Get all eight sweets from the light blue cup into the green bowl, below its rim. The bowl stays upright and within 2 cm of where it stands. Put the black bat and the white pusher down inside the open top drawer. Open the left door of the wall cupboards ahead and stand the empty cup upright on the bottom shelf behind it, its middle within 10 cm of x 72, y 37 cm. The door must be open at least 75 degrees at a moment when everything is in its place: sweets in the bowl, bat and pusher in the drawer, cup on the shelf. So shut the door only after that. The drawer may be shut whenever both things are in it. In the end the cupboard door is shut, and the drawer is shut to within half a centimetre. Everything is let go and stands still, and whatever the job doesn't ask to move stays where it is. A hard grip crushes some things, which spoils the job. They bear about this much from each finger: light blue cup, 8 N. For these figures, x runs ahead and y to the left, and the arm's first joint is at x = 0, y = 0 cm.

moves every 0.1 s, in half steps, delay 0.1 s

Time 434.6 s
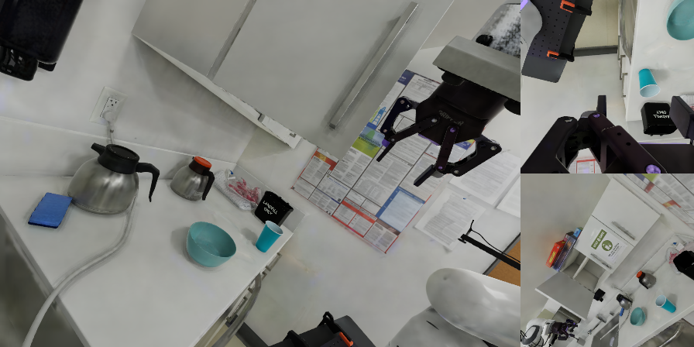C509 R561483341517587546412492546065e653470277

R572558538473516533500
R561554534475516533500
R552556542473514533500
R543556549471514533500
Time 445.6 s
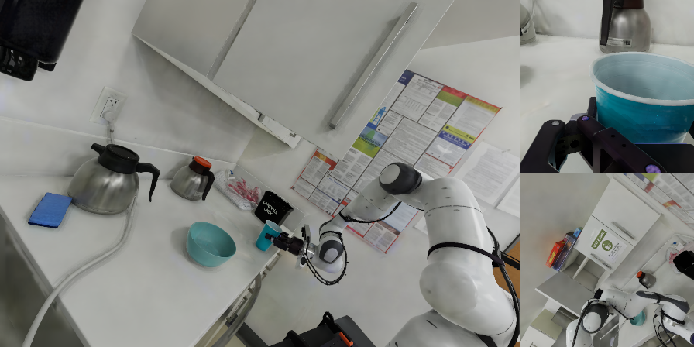C509 R563588475402514517517500599079e627470413

R505500485499498494500
R504498489
R501498494
hold
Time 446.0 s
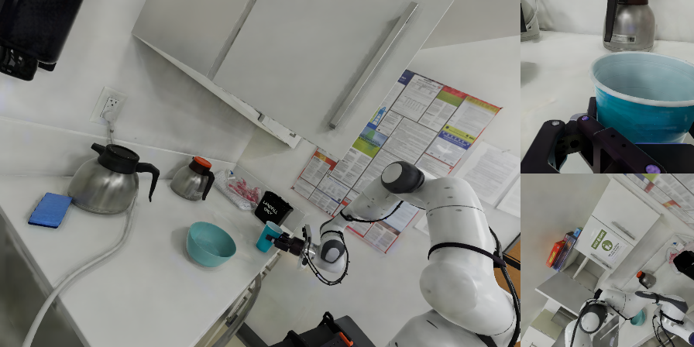C509 R564588473403517516516500599079e627469412

hold
hold
R498494502
R498490502
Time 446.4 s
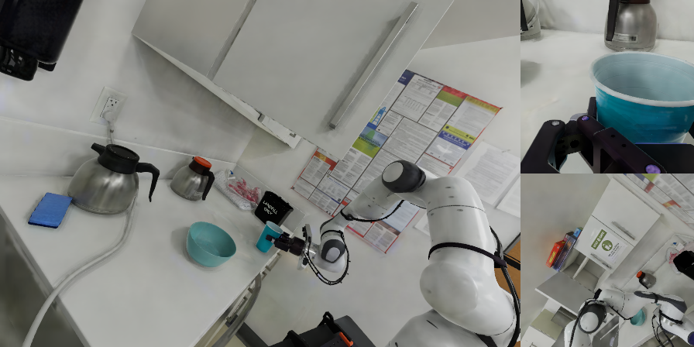C509 R564588473403517515516500599079e627468412

R496474499
R495462495
R492444491
R490432490
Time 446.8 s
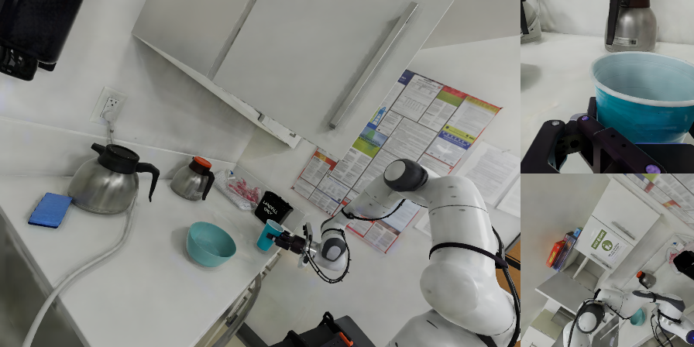C509 R563585472403517515516500599079e627466410

R492432487
R492434487
R496450489
R498464490
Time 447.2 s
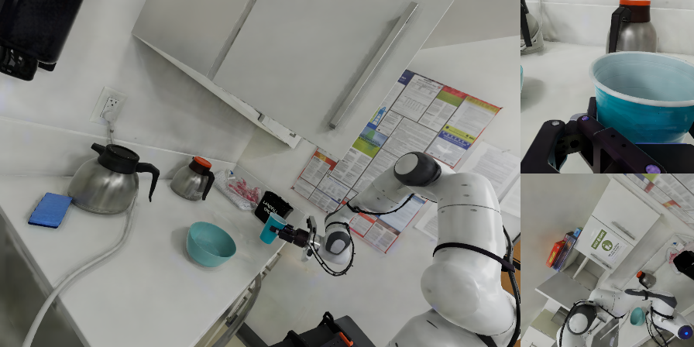C509 R562576471403517515516500599079e627459405

R499482492
R501492496
hold
hold
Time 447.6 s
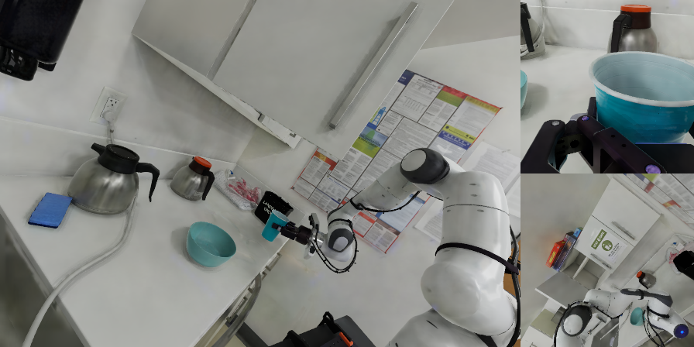C509 R561572470403517516516500599079e628456402

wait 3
R491500497504498499500
R484500491508496499500
R461500476522490496500
R441500462533486494500
R424500448543484492500
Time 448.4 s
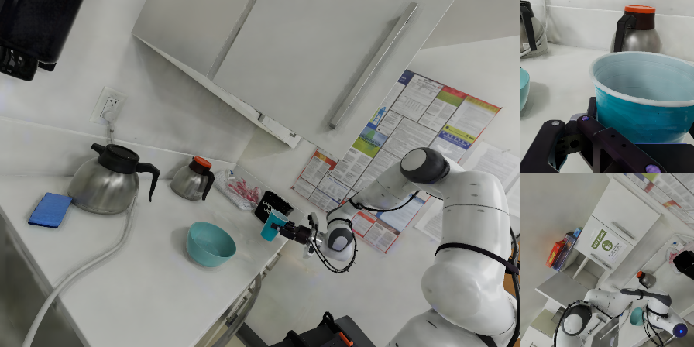C509 R559572469402517514513496599079e626456401

R415500442547482492500
R434498457540488495500
R436496460540490495500
R436496460542490497500
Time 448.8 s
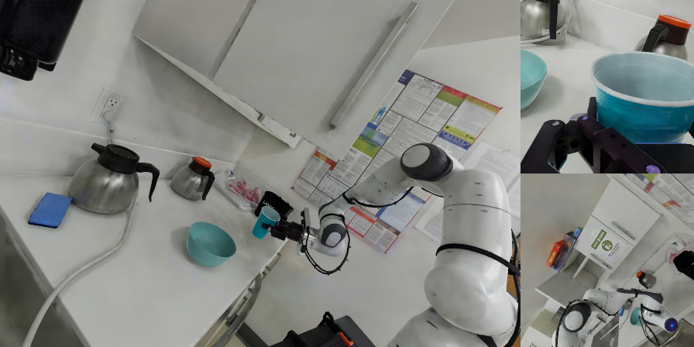C509 R548573460402519506502477597079e622455399

R448498468536494498500
R441498464540492497500
R434498459544490496500
R446498467536492496500
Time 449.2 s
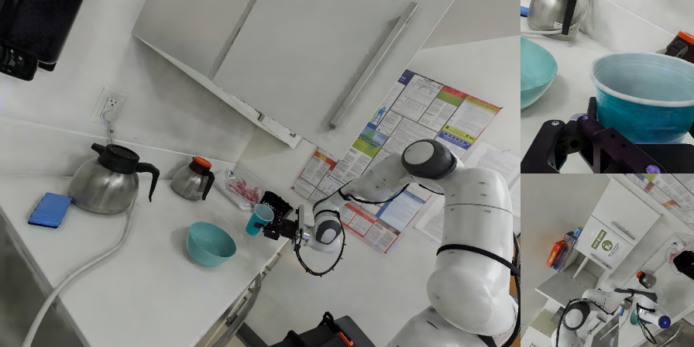C509 R539572454402520503495461592079e619454397

R439498462538490495500
R434496459542490495500
R444496467538492497500
R439498462540490497500
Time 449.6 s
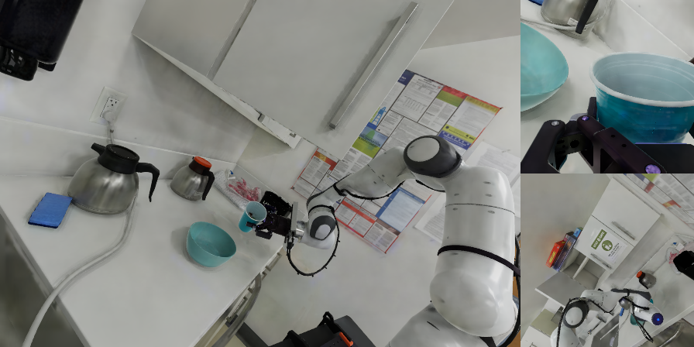C509 R530572448403523500487446583079e616453394

R434498459542488497500
R446500469536492498500
R439500464540490497500
R433500463546488496500
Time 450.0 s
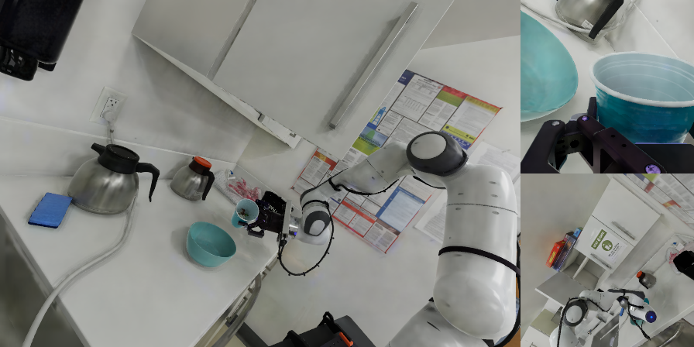C509 R521572441403526497480433572079e612452391

R435500465552486495500
R437500466556486496500
R449502472556486496500
R458504479556486496500
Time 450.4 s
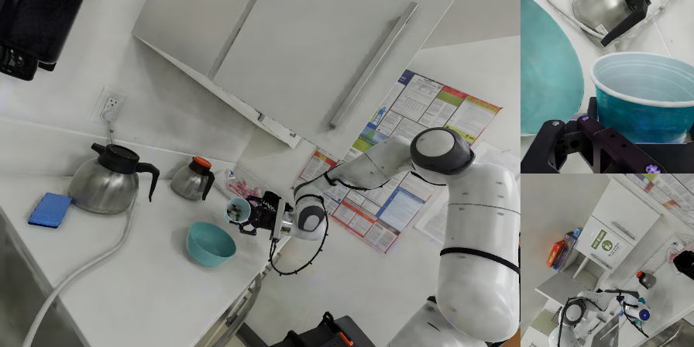C509 R513572434405529494472419552079e609451387

R462504482559486498500
R465504484559488498500
R467504485555488499500
R469504485550488497500
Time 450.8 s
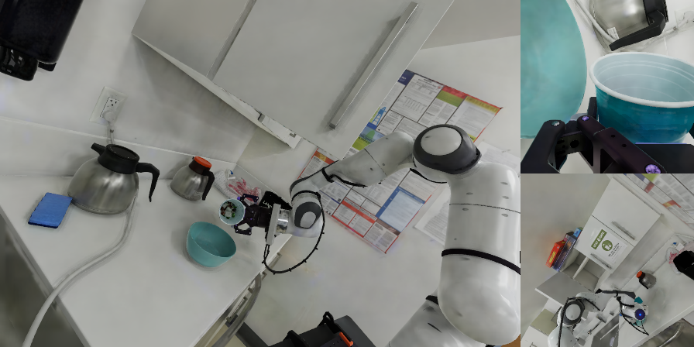C509 R508573430406533495467410527079e607450384

R475502486549488500500
R480502489547490502500
R484502491545490502500
R490504490545490502500
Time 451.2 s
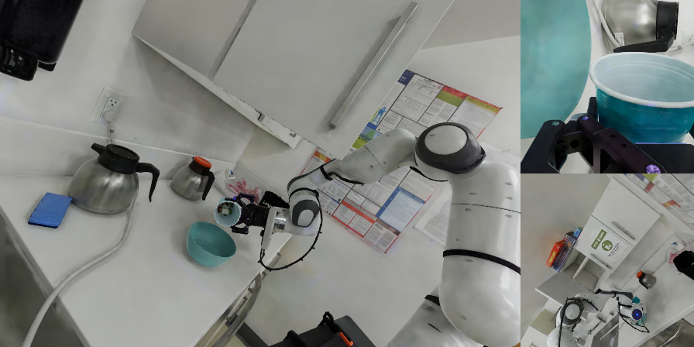C509 R506573427406535495465406504079e605450382

R494504489545488502500
R496504487545488502500
R498506486545488502500
R500506486545490504500
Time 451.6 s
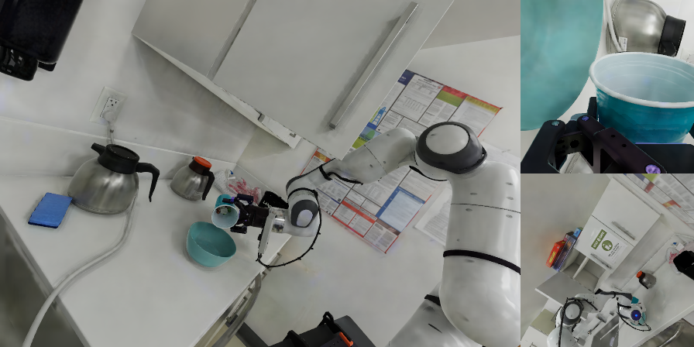C509 R505574424407535495466407483079e605450382

R501508484547488504500
R501508484547488504500
R501508484547488504500
R501506484545488504500
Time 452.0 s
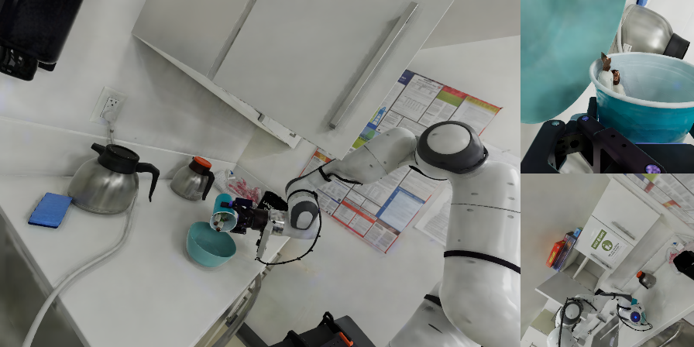C509 R505575421407536495468413462079e604450381

R500502488538492506500
R500502488536492506500
R502502487538490506500
R500502490532492507500
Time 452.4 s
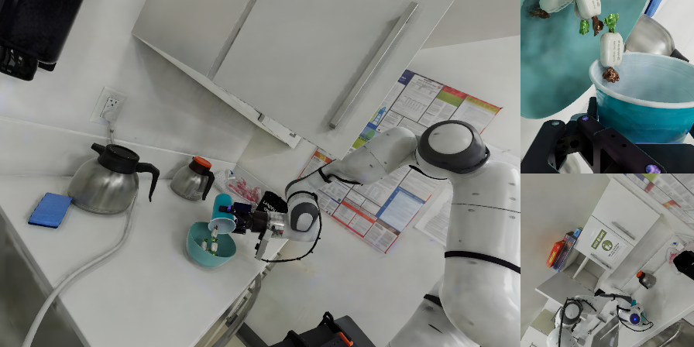C509 R505577419407537496471421446079e603449380

R501500494528494507500
R499498494524496508500
R498496498519498507500
R498496500513500506500
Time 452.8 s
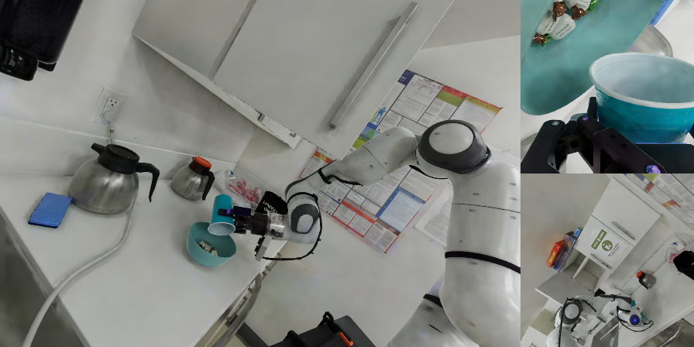C509 R506578417407537496474427437079e603449379

R496494501509500507500
R496494503509500507500
R498496502509500507500
R498498502507502505500
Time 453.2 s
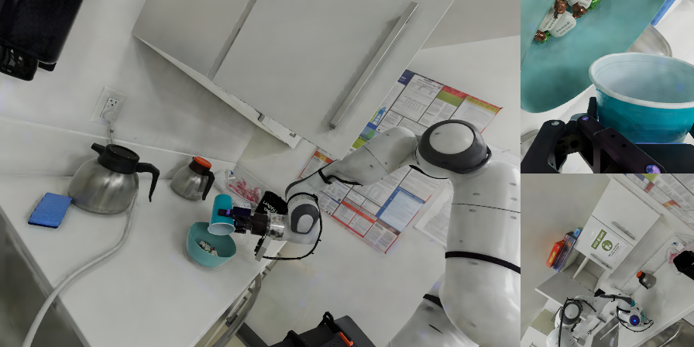C509 R505577417407536496475429435079e603449379

hold
hold
hold
hold
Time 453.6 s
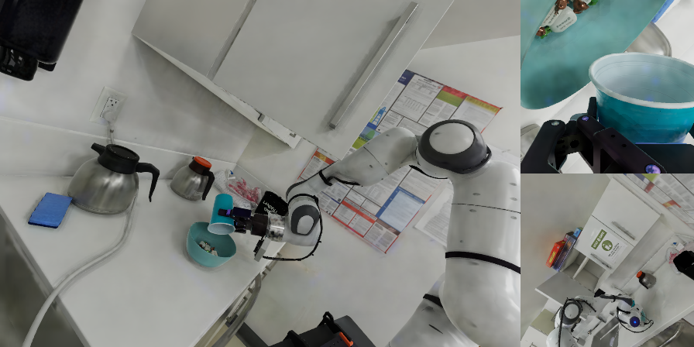C509 R506577417406535498475430433079e603449379

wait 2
R500496502494500501500
R501492504490502500500
R502476510478508500500
R502462514465512498500
R505446519455514498500
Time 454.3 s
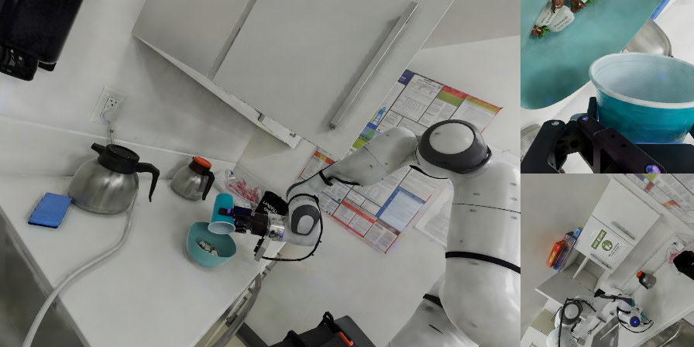C509 R505576418406534498475427437079e603449379

R508436521449516497500
R514434522444516495500
R516432520444518495500
R517428513444516495500
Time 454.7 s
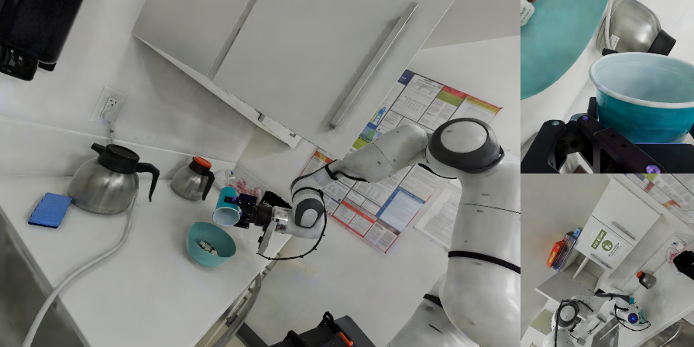C509 R505567421405532498472414458079e607446376

R516424507443516498500
R513418502443514498500
R512416500443514500500
R512414498443514500500
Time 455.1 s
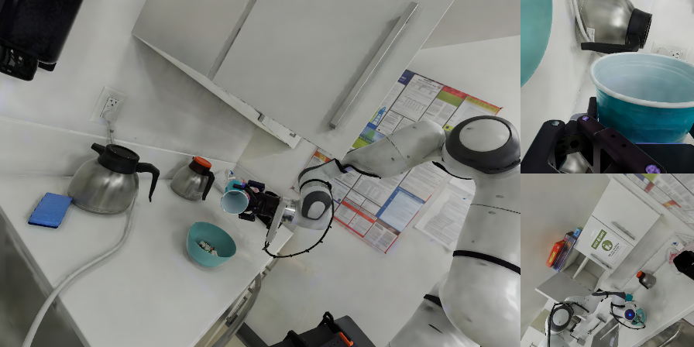C509 R505556424404528498472405486079e612442372

R512414498443514500500
R514414498443514500500
R514412498443514500500
R514414498443514500500
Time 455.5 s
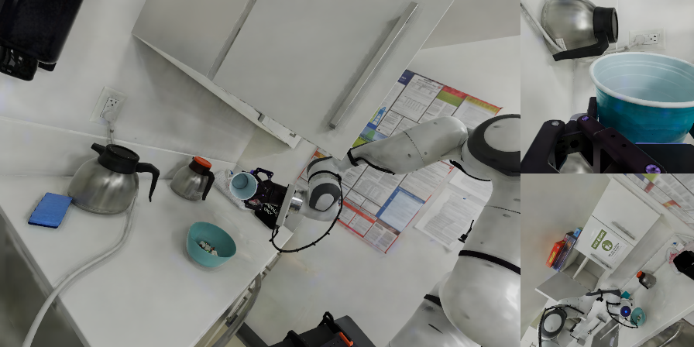C509 R505542424403524498476404514079e618438367

R514414498443514500500
R514414500443514500500
R512416500443516500500
R512416500443516500500
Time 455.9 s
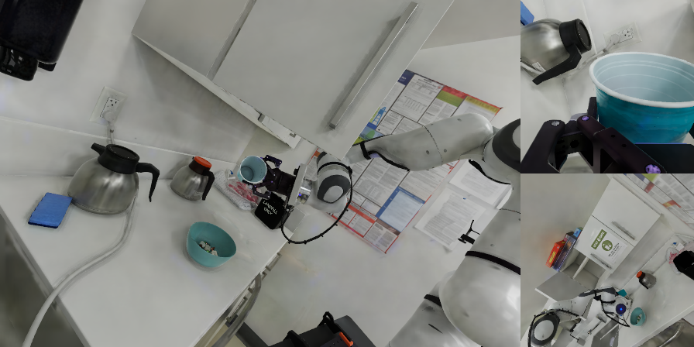C509 R505529424402519499482410541079e625435361

R512416500443516502500
R512416500443516502500
R510416500443516502500
R506412499443516500500
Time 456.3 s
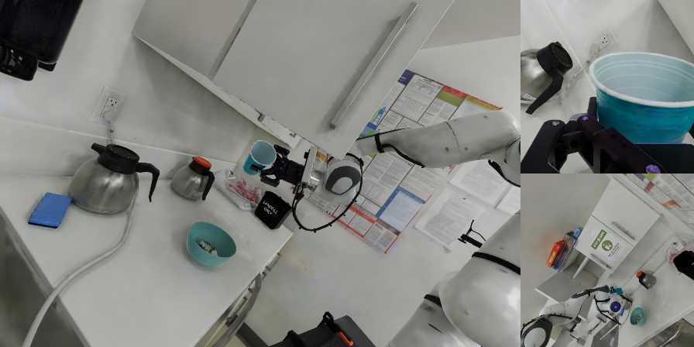C509 R505515425401515502490424564079e631433355

R504408497443516500500
R495396493443516502500
R488384490443516502500
R477370484443518502500
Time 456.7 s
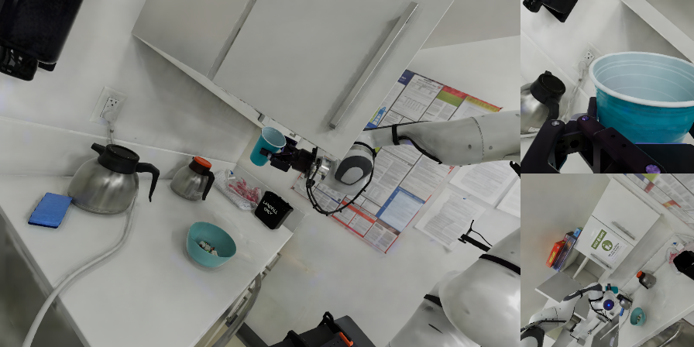C509 R505501424401512505497444583079e637432348

R470360481443518502500
R463352476445516501500
R459350475449516501500
R453352476451514500500
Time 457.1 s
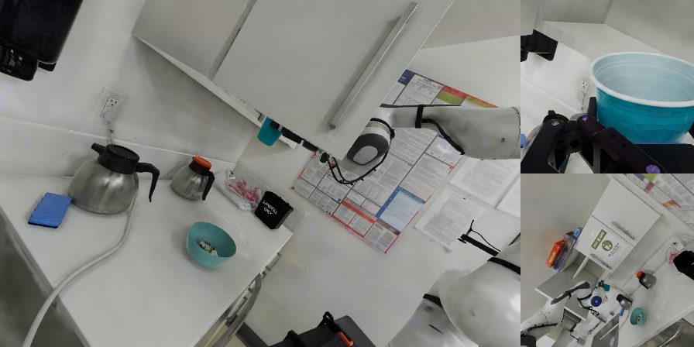C509 R501481420401510509505467594079e643432342

R450354478453514500500
R430372492458512501500
R414390507464512500500
R399432528471512499500
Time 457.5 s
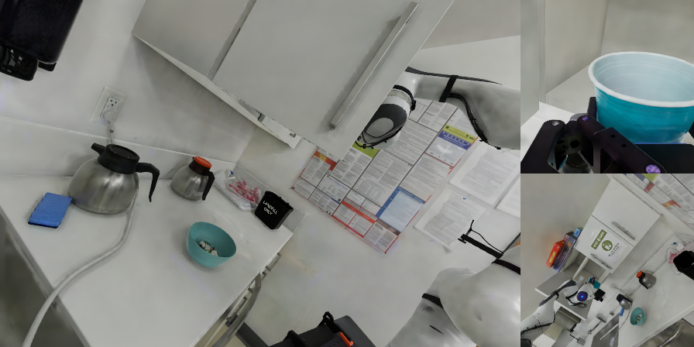C509 R495459414401510510509488599079e645432340

R388470546479510498500
R397496552485508496500
R397512559491506495500
R395516563493506495500
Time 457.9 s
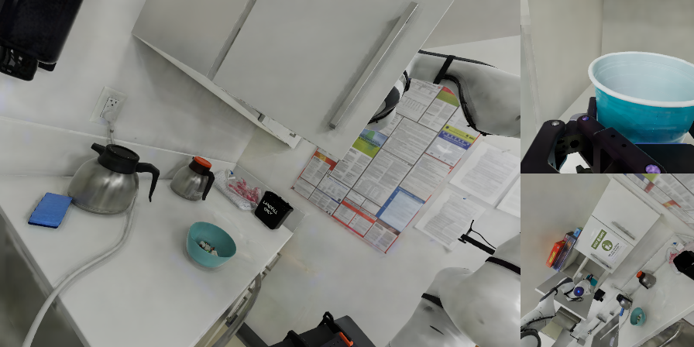C509 R483453416401510511511497599079e637432344

R412510554495506495500
R408510553495506497500
R404508553495506497500
R417506549496506499500
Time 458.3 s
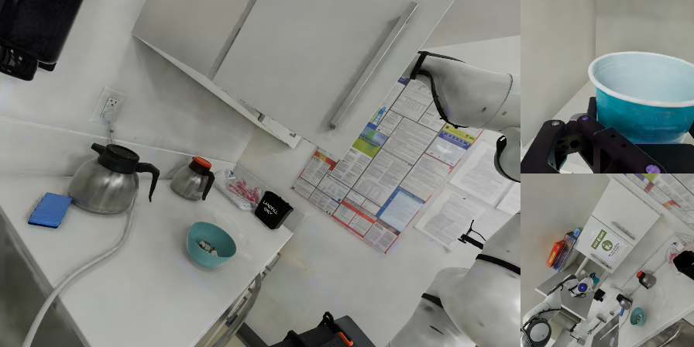C509 R472456421401511511511498599079e626433351

R415508549496506499500
R419508551496506499500
R423508548497506496500
R436506542497508496500
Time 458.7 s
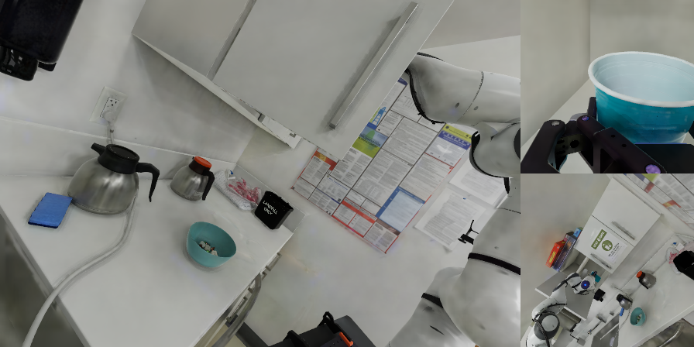C509 R463457425401511511511498599079e618436357

R447510536496508499500
R457512532496506499500
R464514529496506499500
R468512528496506499500
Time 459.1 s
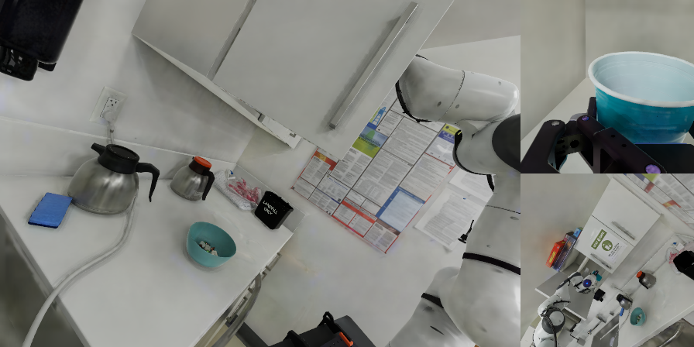C509 R457460428401512511511498599079e612438360

R472510525498506500500
R477510522498506500500
R481512522498506500500
R485514519498506500500
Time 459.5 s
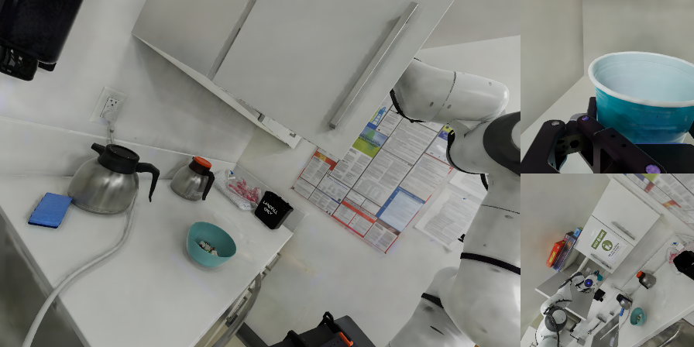C509 R455462429401512511511498599079e610440362

R485510519498506500500
R487506519498506500500
R489502516498506500500
R489498516
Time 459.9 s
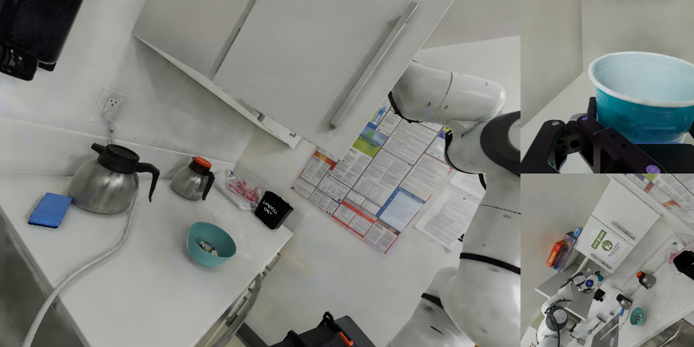C509 R454464429401512512511499599079e609440362

R489498516
R489498516
R490500514
R492500512
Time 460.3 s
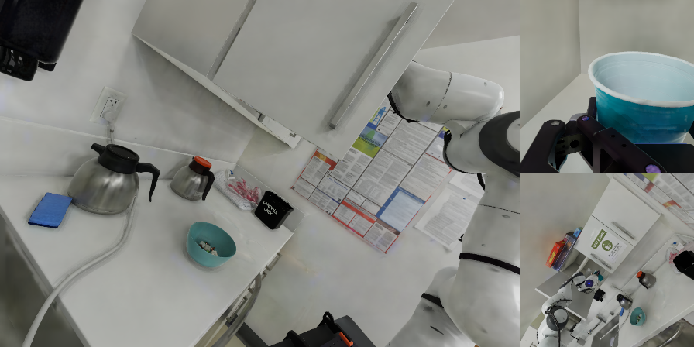C509 R453464430402512513513499599079e608440363

R495500509
R499498506
R501498504
hold
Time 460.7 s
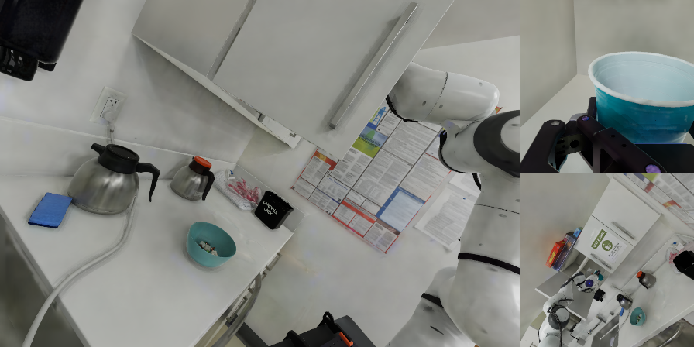C509 R452464431402512514514499599079e607441363

hold
hold
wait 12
R503510495500500500510
R505520493500500500510
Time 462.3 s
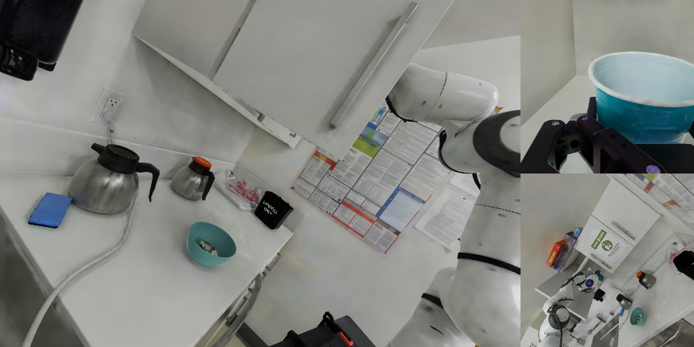C509 R452464432402512514514499599079e607441364

R519528491500500500508
R532534486
R562524483504498497500
R586508479505494495500
